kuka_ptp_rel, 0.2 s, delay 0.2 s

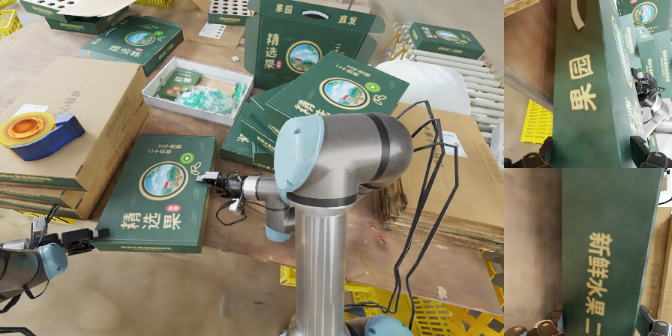R joints 90 -46 130 -219 -34 44, 514 46 61, 41 82 -39, 7 40 91, 76. L joints 112 -64 139 -146 -158 -150, 368 330 56, 24 -91 -35, -7 -37 92, 81. Camera 77 3 767, 56 -16 -81, -16 -98 8

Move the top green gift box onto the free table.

R: PTP_REL {A1 0.01, A2 -0.08, A3 -0.07, A4 0.13, A5 -0.01, A6 0.02}
R: GRIP(40.2)
L: PTP_REL {A1 0.31, A2 -0.26, A3 -0.16, A4 1.09, A5 0.10, A6 0.74}
L: GRIP(39.9)
